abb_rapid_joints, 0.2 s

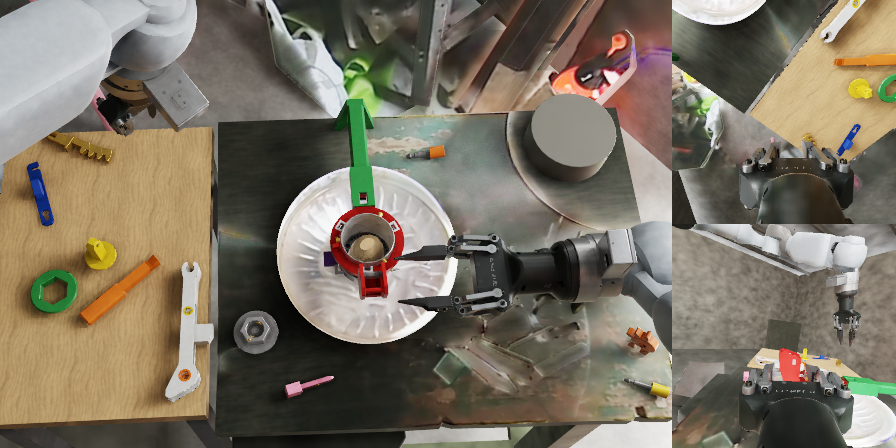R joints -24 59 -39 55 57 34 -75, 447 9 90, -14 99 1, 98 14 11, 48. L joints -27 -46 84 -75 13 -4 69, 621 346 108, 22 22 -95, -74 68 -1, 34. Camera 92 60 959, 43 4 -90, 8 -100 0
T_ROB_R: MoveAbsJ [-24.2,59.3,-39.4,54.5,57.2,34.1,-74.8], vmax, fine, tool0;
T_ROB_R: g_MoveTo 48.2;
T_ROB_L: MoveAbsJ [-27.4,-46.1,84.0,-74.7,12.5,-4.2,69.1], vmax, fine, tool0;
T_ROB_L: g_MoveTo 33.8;

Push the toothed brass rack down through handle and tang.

T_ROB_R: MoveAbsJ [-25.1,59.7,-37.4,54.4,56.0,33.3,-75.4], vmax, fine, tool0;
T_ROB_R: g_MoveTo 48.6;
T_ROB_L: MoveAbsJ [-26.7,-46.4,85.4,-69.7,10.7,-5.0,68.2], vmax, fine, tool0;
T_ROB_L: g_MoveTo 32.6;
